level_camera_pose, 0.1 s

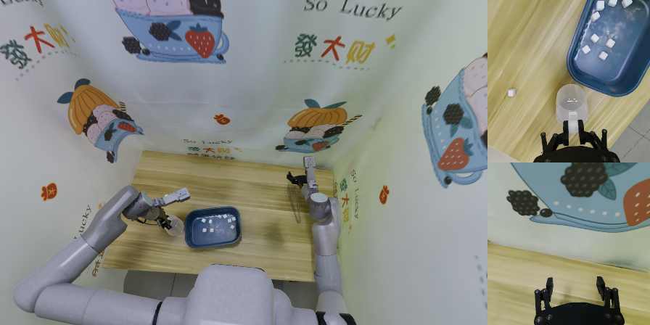R 244 1039 476, -9 60 79, 99 1 11, 70. L -319 1039 269, 12 99 8, 52 1 -86, 15. Camera 1181, 0 89 46, 100 0 0
R561760369491560579599501511070 L420760317512599508552501414015

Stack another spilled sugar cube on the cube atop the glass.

L420762317512599507552500414009
